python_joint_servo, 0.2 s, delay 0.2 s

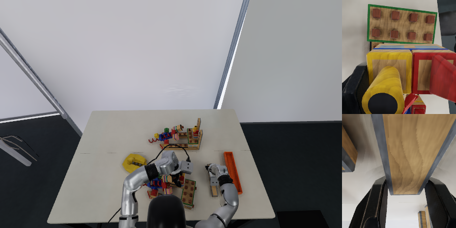R joints -65 -58 57 41 -94 -48 5, 383 -272 14, 49 -1 -87, 2 100 0, 31. L joints -119 24 -77 20 -49 59 -74, 250 -69 189, -20 -32 -92, -97 20 14, 63. Camera -64 -9 1015, 67 -3 -74, -4 -100 0
right.servo_j([-1.132, -1.015, 0.988, 0.713, -1.635, -0.840, 0.079])
right.gripper.move(0.031)
left.servo_j([-2.074, 0.419, -1.347, 0.355, -0.852, 1.029, -1.292])
left.gripper.move(0.063)

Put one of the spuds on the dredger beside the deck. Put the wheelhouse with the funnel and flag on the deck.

right.gripper.move(0.018)
left.servo_j([-2.023, 0.090, -1.306, 0.359, -0.869, 1.180, -0.954])
left.gripper.move(0.051)
